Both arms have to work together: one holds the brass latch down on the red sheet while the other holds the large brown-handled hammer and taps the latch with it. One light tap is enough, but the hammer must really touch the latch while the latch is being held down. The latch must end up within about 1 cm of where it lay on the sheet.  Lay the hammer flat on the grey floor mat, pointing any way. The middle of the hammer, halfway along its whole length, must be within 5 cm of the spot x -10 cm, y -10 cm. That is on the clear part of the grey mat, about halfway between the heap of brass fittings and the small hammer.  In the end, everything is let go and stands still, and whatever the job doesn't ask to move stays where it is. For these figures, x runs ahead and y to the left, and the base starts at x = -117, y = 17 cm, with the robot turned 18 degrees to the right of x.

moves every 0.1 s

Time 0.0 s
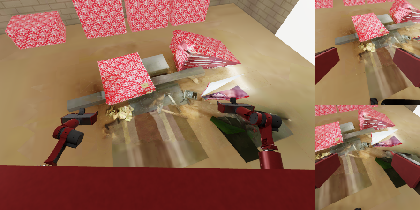C557 R607688383502568574600500497091e608650250 L395699371501568574600497501092e390652238 E500556

R500507500e500507500 L500507500e500507500
R502515500e501514500 L503515499e502514500
R502519500e501516500 L503520499e502517500
R502517499e501519500 L503518498e501519500
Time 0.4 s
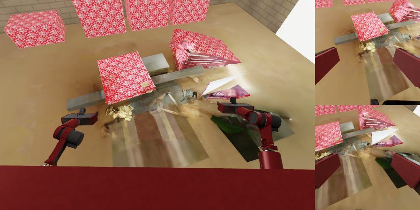C557 R607688383502567574600500497091e608649250 L395699371501567574600498501092e389651238 E500556

R502519500e501520500 L503519498e501521499
R502519500e501518501 L503519499e502519500
R502518500e501518500 L503519499e502518500
R502518499e500517500 L503519499e502518500
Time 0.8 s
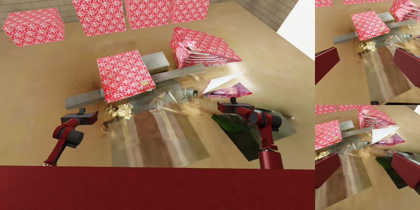C557 R607687383502567574600500497091e608649250 L395699371501567574600498501092e389652238 E500556

R502518499e500518500 L503519499e502518500
R502519500e501518500 L503519499e502518500
R502519500e501517501 L503519498e502518499
R502518500e501517500 L503519498e501518499
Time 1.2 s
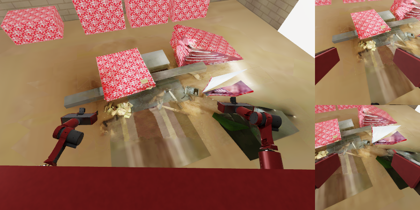C557 R607687383502567574600500497091e608649250 L395699371501567574600498501092e389651238 E500556

R502518500e501518500 L503519499e501518500
R502518500e501518500 L503519499e502518500
R502518500e501518500 L503519499e502518500
R502519499e501518500 L503519498e502518499
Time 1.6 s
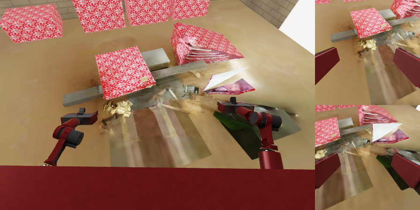C557 R607687383502567574600500497091e608649250 L395699371501567574600498501092e389651238 E500556

R502519499e501518500 L503519498e502518499
R502518500e501517500 L502520499e502518500
R502518500e500517501 L503519499e502518500
R502518500e500518500 L503519498e501518500
